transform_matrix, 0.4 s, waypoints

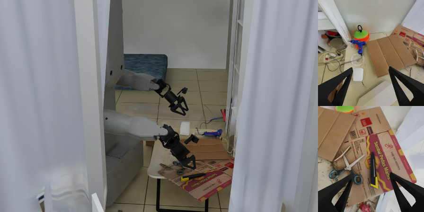R 564 -134 83, 43 39 -81, 66 -75 -1, 89. L 415 303 167, 75 3 -66, 8 -100 4, 89. Camera 963 -1655 940, -32 88 -34, 94 34 0
right matrix: 0.611 0.664 0.431 0.564 0.534 -0.748 0.394 -0.134 0.584 -0.011 -0.812 0.083; gripper: 0.089
left matrix: 0.658 0.076 0.749 0.415 0.083 -0.996 0.029 0.303 0.749 0.043 -0.661 0.167; gripper: 0.089

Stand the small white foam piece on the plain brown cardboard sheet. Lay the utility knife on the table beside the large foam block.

right matrix: 0.612 0.664 0.431 0.564 0.534 -0.748 0.394 -0.134 0.584 -0.011 -0.812 0.083
left matrix: 0.776 0.122 0.619 0.391 0.100 -0.992 0.071 0.352 0.623 0.007 -0.782 0.110
